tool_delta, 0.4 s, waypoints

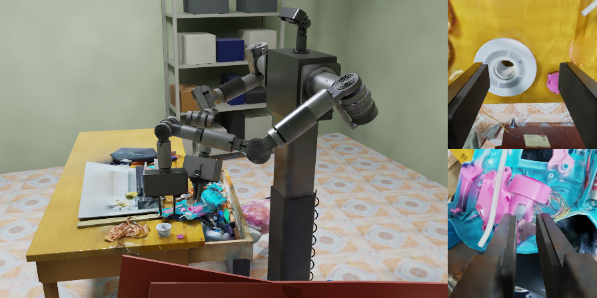R -105 786 1607, -17 90 -40, -85 7 52, 11. L -201 770 1462, 1 100 0, 99 -1 15, 40. Camera 855, 0 34 94, 100 0 0

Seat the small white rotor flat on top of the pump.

R512490505502504478497 L498498498501499500501
